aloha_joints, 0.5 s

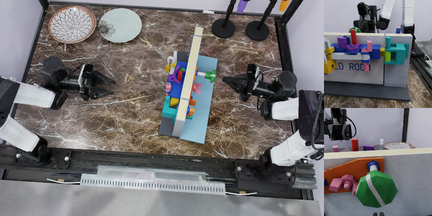R joints 3 95 21 73 -76 -1, 286 -239 169, 25 97 -1, 97 -25 0, 0. L joints -18 93 23 65 75 3, 225 156 174, -6 -100 -1, -100 6 1, 37. Camera -156 -26 926, 39 1 -92, 6 -100 2
[-0.318, 1.616, 0.405, 1.142, 1.305, 0.047, 0.40, 0.052, 1.658, 0.374, 1.278, -1.329, -0.016, 0.00]

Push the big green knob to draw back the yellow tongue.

[-0.318, 1.616, 0.405, 1.142, 1.305, 0.047, 0.39, 0.172, 1.692, 0.397, 1.313, -1.172, 0.008, 0.00]
